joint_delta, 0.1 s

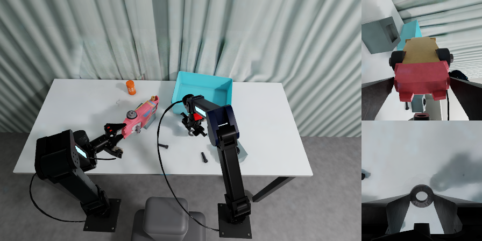R joints 22 138 98 -51 0 70, 407 -92 47, -1 0 -100, 74 67 -1, 37. L joints 24 97 16 55 67 124, 318 221 192, 70 -69 -17, -1 -24 97, 91. Camera -142 -32 1003, 54 0 -84, 4 -100 2

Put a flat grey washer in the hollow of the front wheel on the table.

R450476472510497484463 L500500500500500500462
